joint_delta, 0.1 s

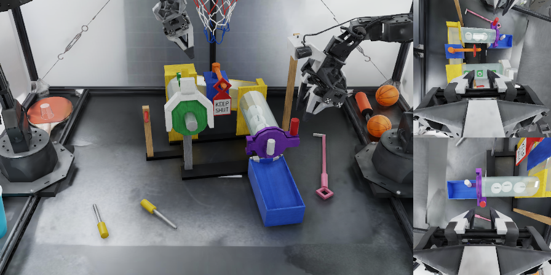R joints -8 -36 45 8 56 -19, 10 -203 192, -7 42 -90, 99 15 0, 38. L joints 17 -3 -6 -12 78 8, 82 57 310, -9 -40 -91, -98 -13 15, 33. Camera -830 7 729, 81 1 -59, 1 -100 0

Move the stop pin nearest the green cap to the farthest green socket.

R500500500500500500501 L493398604484421492503
